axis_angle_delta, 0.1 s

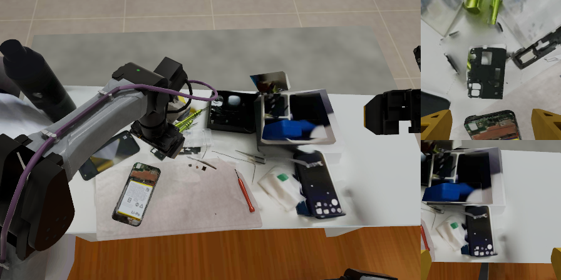R 279 -358 308, 47 -2 -88, -3 -100 0, 93. L 370 68 61, 2 -1 -100, -61 -80 0, 61. Camera 54 -4 719, 43 -7 -90, -8 -100 4

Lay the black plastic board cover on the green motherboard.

right position: 0.0 0.0 0.0
left position: 0.6 -0.1 0.1; rotation: 0.49 0.58 -0.65 2.3; gripper: 6.0
